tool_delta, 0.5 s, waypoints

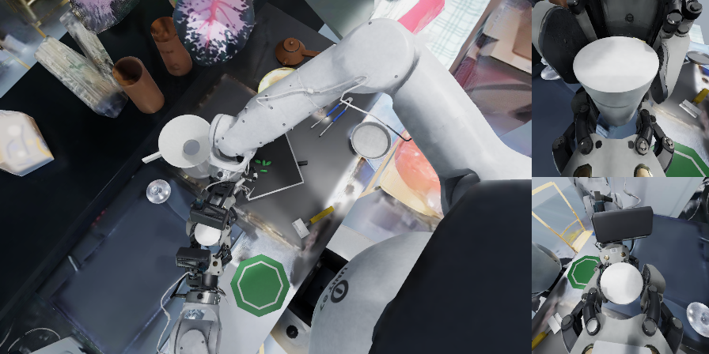R -136 694 27, -29 38 -88, -95 -1 31, 66. L -131 757 54, 8 19 98, 100 -1 -8, 62. Camera 885, 0 97 24, 100 0 0

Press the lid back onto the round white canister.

R492500503500499501459 L500499500500500500460
